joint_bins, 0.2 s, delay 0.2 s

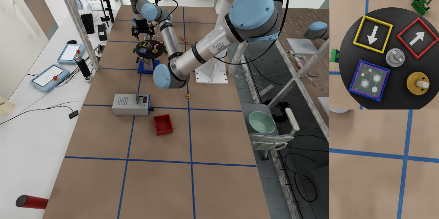R joints 87 -88 93 -95 135 -2, 506 -772 196, -4 2 -100, 10 -100 -3, 87. L joints -51 -150 -94 -65 -131 35, 537 56 340, -7 -14 -99, -100 -2 7, 88. Camera 377 1107 1048, 1 -55 -83, -100 -3 1

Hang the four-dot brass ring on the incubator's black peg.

128 128 128 128 128 128 253 135 129 123 130 137 87 255
